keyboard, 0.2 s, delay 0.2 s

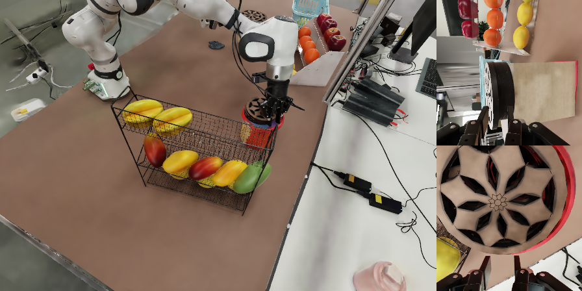R 259 672 602, 11 95 -31, 92 2 38, 33. L 143 674 1400, 92 28 27, -27 96 -8, 30. Camera 871, 5 81 58, 100 -6 0

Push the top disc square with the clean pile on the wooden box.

L> x30
